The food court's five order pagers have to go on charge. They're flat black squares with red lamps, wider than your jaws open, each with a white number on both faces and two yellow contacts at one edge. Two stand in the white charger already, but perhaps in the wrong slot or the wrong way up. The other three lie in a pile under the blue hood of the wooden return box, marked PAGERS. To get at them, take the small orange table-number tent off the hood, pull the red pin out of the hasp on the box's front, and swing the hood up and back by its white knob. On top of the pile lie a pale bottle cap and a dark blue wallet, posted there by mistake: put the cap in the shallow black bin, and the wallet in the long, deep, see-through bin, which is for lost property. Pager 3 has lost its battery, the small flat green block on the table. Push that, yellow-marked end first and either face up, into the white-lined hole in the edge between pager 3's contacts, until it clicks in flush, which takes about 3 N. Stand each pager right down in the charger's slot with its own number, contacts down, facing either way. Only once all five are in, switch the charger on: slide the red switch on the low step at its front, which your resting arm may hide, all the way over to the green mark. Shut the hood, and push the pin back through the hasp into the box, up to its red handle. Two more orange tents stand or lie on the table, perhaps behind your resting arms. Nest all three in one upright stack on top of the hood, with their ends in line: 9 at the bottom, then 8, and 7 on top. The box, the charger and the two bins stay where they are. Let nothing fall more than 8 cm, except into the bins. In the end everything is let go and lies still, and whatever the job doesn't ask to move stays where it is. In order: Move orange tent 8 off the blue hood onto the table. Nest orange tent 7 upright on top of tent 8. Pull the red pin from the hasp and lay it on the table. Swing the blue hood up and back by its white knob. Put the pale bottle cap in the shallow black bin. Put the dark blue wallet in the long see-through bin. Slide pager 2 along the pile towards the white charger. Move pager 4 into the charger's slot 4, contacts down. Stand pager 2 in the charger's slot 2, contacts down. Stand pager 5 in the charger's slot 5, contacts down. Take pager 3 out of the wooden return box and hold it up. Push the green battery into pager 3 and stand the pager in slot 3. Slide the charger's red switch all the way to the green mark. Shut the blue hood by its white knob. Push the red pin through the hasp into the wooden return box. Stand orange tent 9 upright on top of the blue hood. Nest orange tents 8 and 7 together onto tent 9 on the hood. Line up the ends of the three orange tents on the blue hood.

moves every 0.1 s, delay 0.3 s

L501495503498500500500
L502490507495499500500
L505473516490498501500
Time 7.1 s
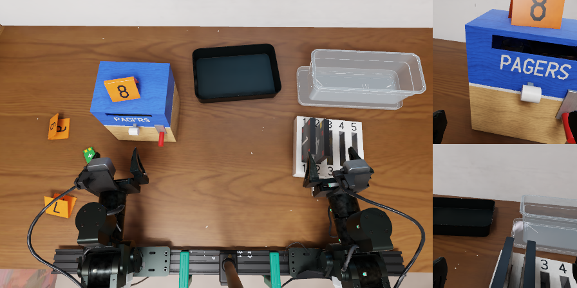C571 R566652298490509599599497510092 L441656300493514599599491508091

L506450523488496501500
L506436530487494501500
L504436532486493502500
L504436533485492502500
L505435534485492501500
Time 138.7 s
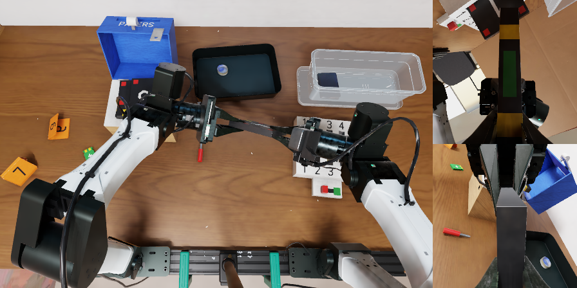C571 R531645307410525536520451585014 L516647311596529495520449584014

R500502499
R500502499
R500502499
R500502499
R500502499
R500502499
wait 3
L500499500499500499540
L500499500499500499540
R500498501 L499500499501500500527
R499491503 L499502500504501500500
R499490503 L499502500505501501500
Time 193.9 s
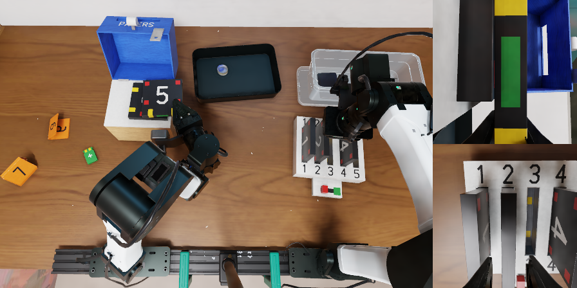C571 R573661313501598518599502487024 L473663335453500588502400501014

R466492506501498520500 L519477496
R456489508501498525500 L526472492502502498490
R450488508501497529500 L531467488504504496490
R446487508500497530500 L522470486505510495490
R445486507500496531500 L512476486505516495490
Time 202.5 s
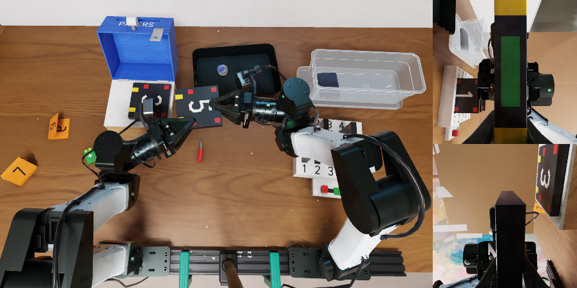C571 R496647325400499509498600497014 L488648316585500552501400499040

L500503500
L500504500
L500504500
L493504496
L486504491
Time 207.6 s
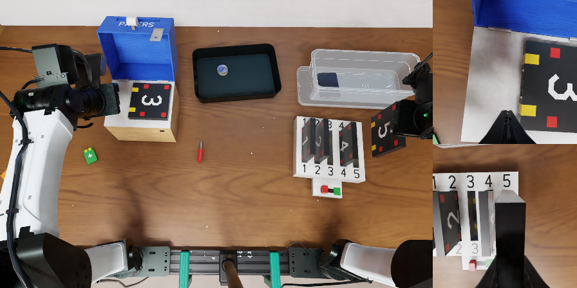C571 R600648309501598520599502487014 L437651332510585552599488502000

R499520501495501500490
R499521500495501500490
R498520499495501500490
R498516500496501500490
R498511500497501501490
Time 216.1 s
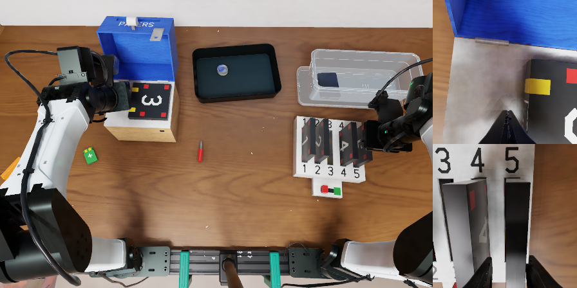C571 R598670307499599514599503488025 L439664340511585551599486501000

R503471508506500497500
R503473508506500497500
R503477508506500497500
R503479507506500498500
R503480507506500498500
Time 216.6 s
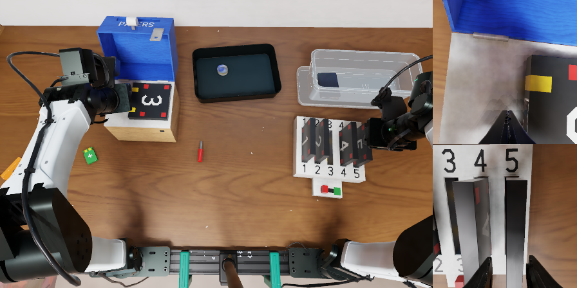C571 R598666308499599514599502488025 L439664340511585551599487501000

R503480507506500497500
R503480507506500497500
R503483506505501498500
R502490503503501498500
R501497501
hold
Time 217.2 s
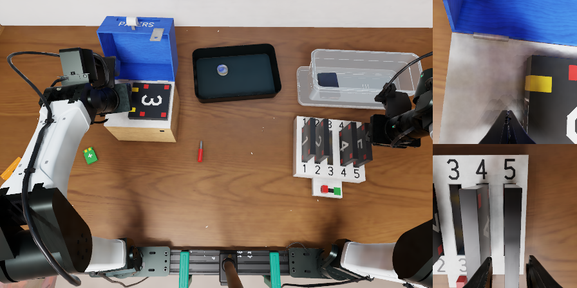C571 R599662310501598519599501488025 L439664340511585551599487501000

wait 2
L501500500
L503500500
L507500500500502500500
L510499501
L515499501500504500500
L519499500501505500500
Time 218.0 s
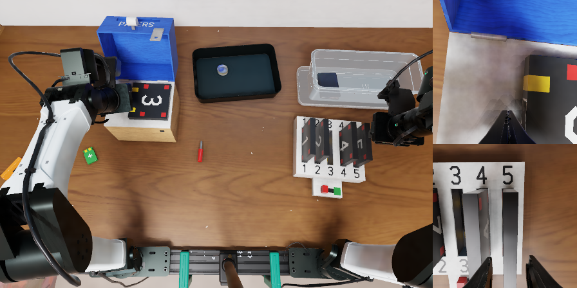C571 R599661310502598519599501487025 L440664340511585551599487501000

L522499500501506500500
L523499499500507500500
L519498499500506499500
L515497500500505499500
L511497500500503499500
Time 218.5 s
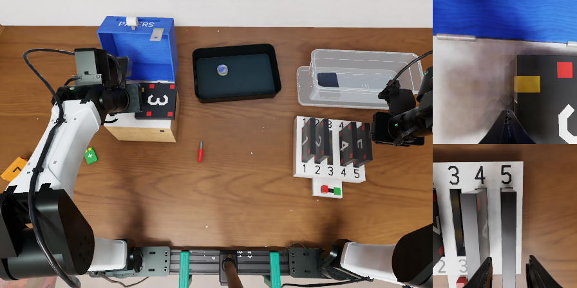C571 R599661310502598519599500487025 L448665340514586550599488493000

L510497500500503499500
L507497500
L504497500
L503497500
L503497500
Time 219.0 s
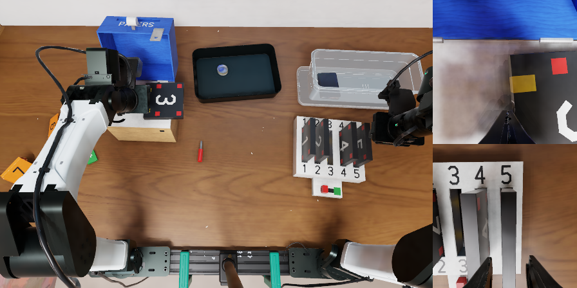C571 R599661310502598519599500487025 L451665340515586549599488490000

L498493498
L492490497
L488474491
L485457486504501499500
L485449489507501500500
L488448495510501501500
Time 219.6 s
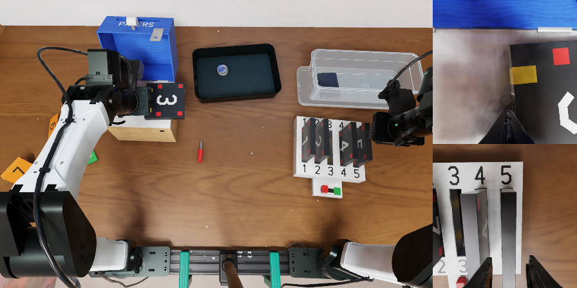C571 R599661310502598519599500487025 L451666336516588544599487490000

L492465499508501501500
L494480501505501501500
L494486503504501500500
L494487504504500500500
L494486504504500500500
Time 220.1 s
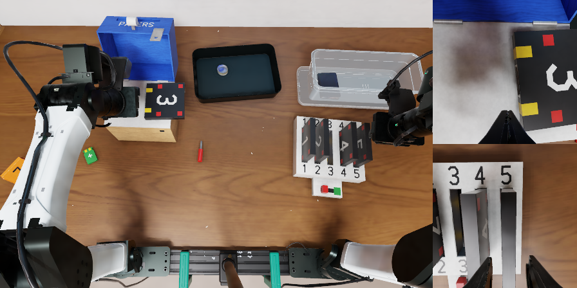C571 R599661310502598519599500487025 L448655332517587547599486490000

L495487504504500501500
L496489503503500501500
L498492501
L498494501
L499497500
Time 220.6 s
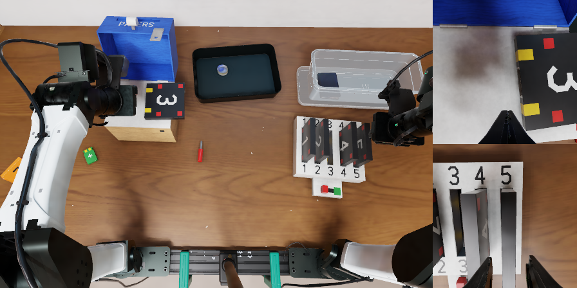C571 R599661310502598519599500487025 L447653333517586548599487489000

hold
hold
hold
hold
R492500501500499503520 L496503495501498500540
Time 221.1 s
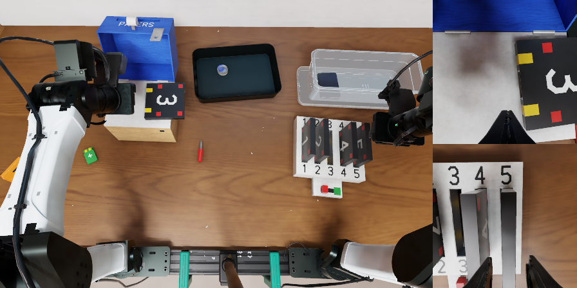C571 R599661310502598519599500487025 L447651333517585549599487489000

R485499503500499506520 L492505491502496501540
R471498506500499512511 L485511481503491503537
R457497509500498517500 L479519472503487504516
R459496511501498517500 L479521472501487504507
R458494514502499518500 L476522471501485504500
R455493516502499520500 L474524471502484504500
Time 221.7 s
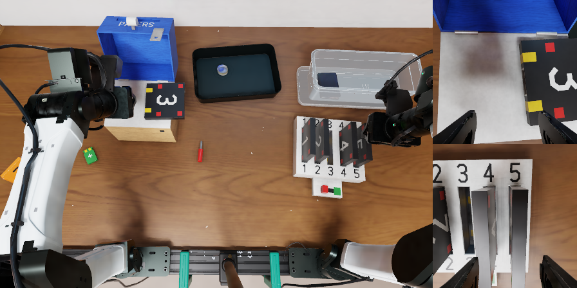C571 R592661310493598518599509488045 L443651328511582556599490494054

R455493516502499520500 L474526469501484504500
R453492517502499521500 L474528469501484504500
R452493518501499522500 L473531469502483504500
R453494518500499522500 L475532469501484503500
R453493519500499522500 L476534469501484503500
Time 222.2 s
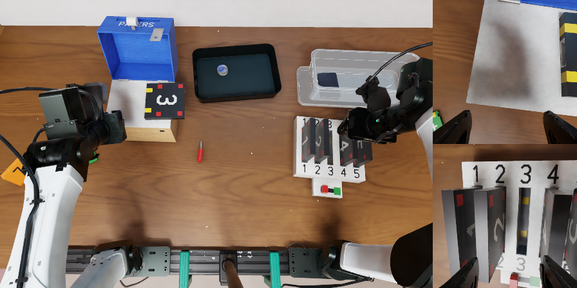C571 R578660312476595520596527490045 L435655318499578563599495509054

R452492519501499522500 L476536470501485503500
R453491518501499522500 L477538470501485503500
R452493516500499522500 L477540469500485503500
R452495514498499523500 L478541469501486503500
R452498510497498523500 L478541469500486503500
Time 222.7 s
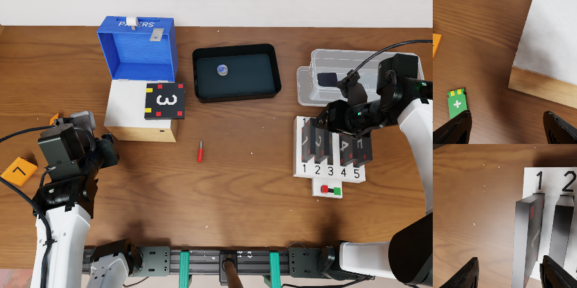C571 R560658318452585522586550493045 L424666306482571568596498528054

R450502508495498523500 L480541473500487502500
R448505506494498524500 L481541477500488502500
R452507503493498523500 L484539480499490501500
R452508501491498523500 L489535487496493499500
R451509502491497523500 L493530495495496498500
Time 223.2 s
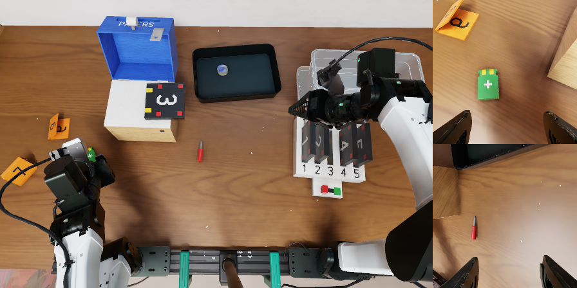C571 R545655324435572526574567499045 L416675298468564570591500541054

R454510500491497522500 L496528498494498498500
R454512498489497522500 L499525494494498498500
R454513499488497522500 L500519491495498498500
R456514498487496520500 L501516491496498499500
R456517496486496520500 L501515491496499499500
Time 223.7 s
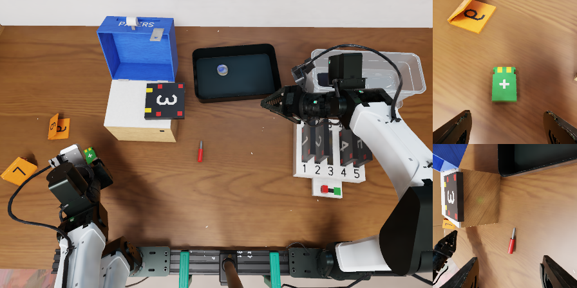C571 R528656329419553526556583504045 L412682299465564568589500545054

R456517497487496520500 L502515491496499499500
R459518495485495519500 L502516491496499499500
R459522494482495518500 L502512493496499499500
R458523497483495518500 L500506496
R461525497482495516500 L499502498
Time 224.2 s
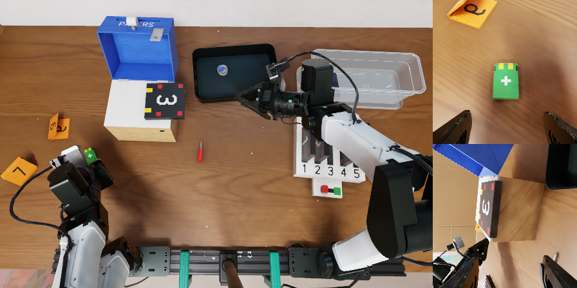C571 R509656333407526524530595512045 L413685297465566567589501546054

R464528497481496514500 L500502498
R468526498482496512500 L500502499
R471525500484497509500
R475522504486498507500
R480514508490500506500
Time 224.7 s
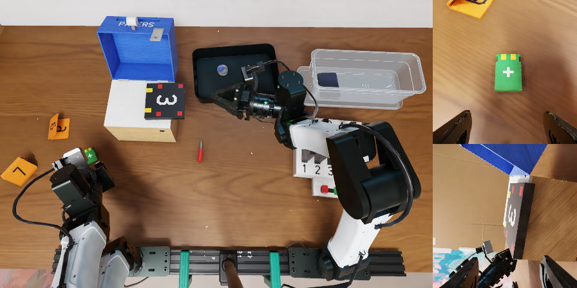C571 R494659334402505518506599509045 L412685297464566566588501547054

R482508510494500504500
R484507510495501502500
R484507509497501502500
R485507508
R486508508
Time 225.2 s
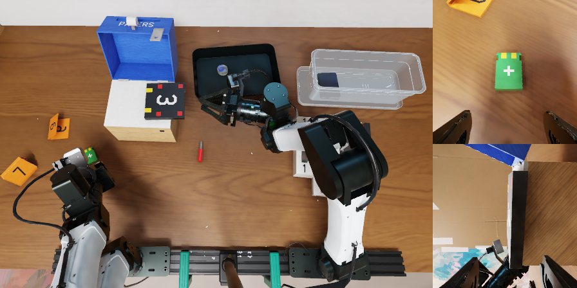C571 R489662334401500516500600500045 L412686297464567565588501547054

R486508508
R487507508
R490508507
R492510506
R494511506
